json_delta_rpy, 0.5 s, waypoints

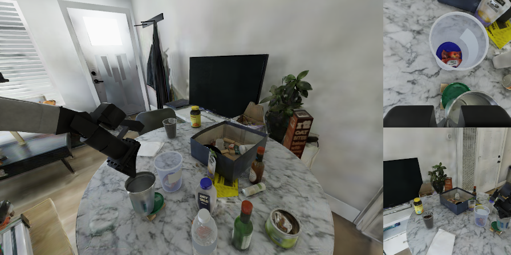R 360 43 160, 51 -8 -86, 8 -99 14, 3. Camera 224 -354 511, 67 59 -45, 64 -77 -5

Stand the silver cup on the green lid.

{"arm": {"position": {"x": 16.4, "y": 3.6, "z": 19.9}, "rotation": {"roll": 1.2, "pitch": -6.4, "yaw": 0.4}, "grip": 0.00}}
